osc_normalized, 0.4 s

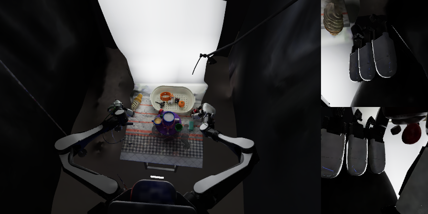R 548 -234 44, 52 69 -50, -80 60 0, 50, tips 34 108 73, 37 33 79, 22 74 7, 37 72 -7, 50 71 -23. L 485 213 112, 39 -56 -73, 59 76 -27, 78, tips 20 -123 81, 20 -19 83, 19 -76 9, 34 -74 0, 49 -77 -18. Camera -94 -8 1162, 52 1 -86, 4 -100 1

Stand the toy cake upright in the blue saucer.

[-0.001, 0.001, 0.001, 0.000, 0.000, 0.000, 1.00, 0.000, 0.000, 0.000, 0.000, 0.000, 0.000, 0.000, 0.000, 0.000, 0.000, 0.000, 0.000, 0.000, 0.000, 0.000, 0.000, 0.000, 0.000, 0.000, 0.000, 0.000, -0.59, 0.000, 0.000, 0.000, 0.000, 0.000, 0.000, 0.000, 0.000, 0.000, 0.000, 0.000, 0.000, 0.000, 0.000, 0.000]
